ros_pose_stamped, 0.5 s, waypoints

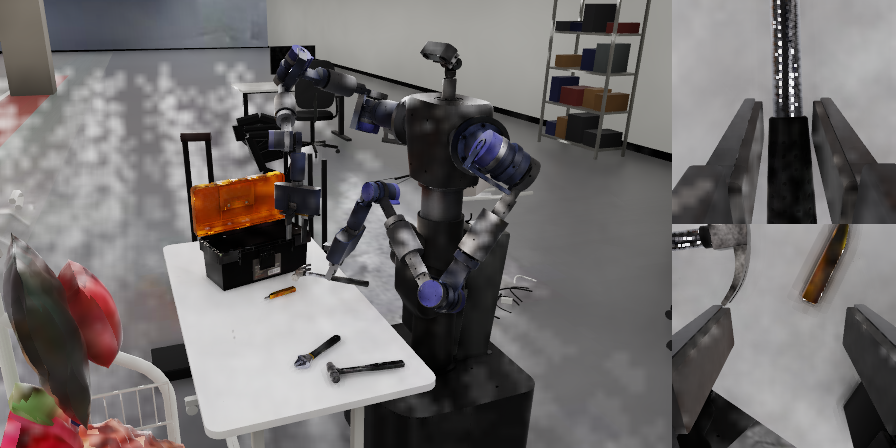R 449 -40 208, 7 7 -100, 66 -76 -1, 48. L 381 96 123, 29 -28 -92, -70 -72 0, 21. Camera 942 1674 901, -32 -88 -34, -94 34 0
right_pose: {position: {x: 0.4494, y: -0.0398, z: 0.2078}, orientation: {x: -0.936, y: -0.349, z: -0.043, w: 0.021}}
right_gripper: {position: 0.0481}
left_pose: {position: {x: 0.3805, y: 0.0961, z: 0.1232}, orientation: {x: 0.907, y: -0.369, z: 0.190, w: 0.077}}
left_gripper: {position: 0.0210}

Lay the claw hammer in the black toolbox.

right_pose: {position: {x: 0.3718, y: 0.0099, z: 0.2428}, orientation: {x: -0.887, y: -0.455, z: -0.076, w: 0.036}}
left_pose: {position: {x: 0.3899, y: 0.0926, z: 0.1582}, orientation: {x: 0.744, y: -0.634, z: 0.157, w: 0.137}}
left_gripper: {position: 0.0000}
